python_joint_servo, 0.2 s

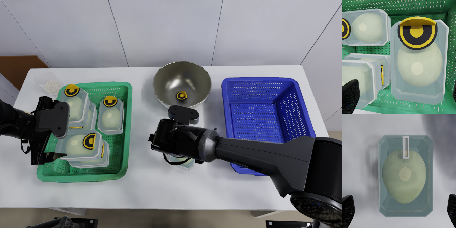R joints 63 111 -79 -22 64 90, 231 3 122, 26 -10 -96, -30 -95 2, 99. L joints 17 69 -50 -16 65 111, 235 318 210, 27 -16 -95, -96 -4 -26, 99. Camera 1 5 728, 50 4 -87, 2 -100 -4
right.servo_j([1.099, 1.936, -1.387, -0.376, 1.120, 1.569])
right.gripper.move(0.099)
left.servo_j([0.297, 1.211, -0.879, -0.284, 1.133, 1.943])
left.gripper.move(0.099)

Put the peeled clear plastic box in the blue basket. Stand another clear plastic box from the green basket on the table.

right.servo_j([1.077, 1.983, -1.405, -0.370, 1.123, 1.549])
right.gripper.move(0.100)
left.servo_j([0.264, 1.281, -0.903, -0.251, 1.162, 1.891])
left.gripper.move(0.100)
